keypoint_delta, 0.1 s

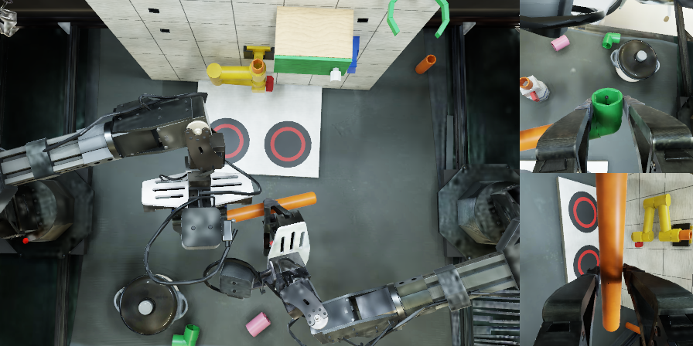R 8 726 4, -34 63 69, 5 -73 69, 21. L -101 677 -33, -10 73 -68, -98 -20 -7, 29. Camera 949, -1 100 9, 100 1 0

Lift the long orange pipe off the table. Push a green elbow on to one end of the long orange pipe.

R499497501499484514497514485 L504493501531506502475494498
